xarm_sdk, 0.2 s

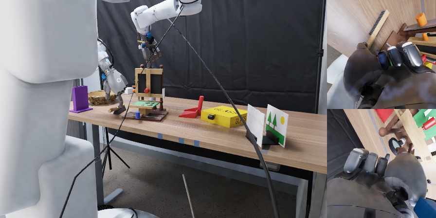R 593 110 236, 5 -33 -94, -97 -26 4, 24, tips -46 -149 234, -42 -178 234, -20 -146 137, 1 -147 132, 19 -153 122. L 398 214 68, 30 38 -87, 27 -91 -30, 42, tips -38 145 234, -36 195 235, -8 146 136, 12 148 131, 31 154 121. Camera -554 -615 336, 85 48 -23, 50 -87 1
right.set_servo_cartesian([592.7, 110.0, 236.1, 177.8, -19.7, -74.3])
right.set_gripper_position(221)
right.move_thumb(-46.0, -148.9, 234.3)
right.move_index(-41.9, -178.3, 233.7)
right.move_middle(-20.3, -145.7, 137.0)
right.move_ring(0.6, -146.8, 132.2)
right.move_little(19.5, -153.4, 121.9)
left.set_servo_cartesian([397.6, 214.0, 67.7, -160.8, -22.3, 8.8])
left.set_gripper_position(368)
left.move_thumb(-37.8, 144.5, 234.1)
left.move_index(-36.0, 194.5, 234.8)
left.move_middle(-7.9, 146.2, 136.4)
left.move_ring(12.5, 147.8, 130.6)
left.move_little(31.0, 153.5, 120.7)

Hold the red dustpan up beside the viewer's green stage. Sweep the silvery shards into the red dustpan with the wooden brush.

right.set_servo_cartesian([600.1, 94.4, 275.6, 181.2, -13.1, -77.6])
right.set_gripper_position(287)
right.move_thumb(-46.4, -147.9, 234.7)
right.move_index(-42.3, -179.5, 234.1)
left.set_servo_cartesian([397.6, 213.9, 67.8, -160.8, -22.3, 8.8])
left.set_gripper_position(389)
left.move_thumb(-37.8, 144.6, 234.1)
left.move_index(-35.9, 194.2, 234.7)
left.move_middle(-7.9, 146.3, 136.3)
left.move_ring(12.4, 147.8, 130.5)
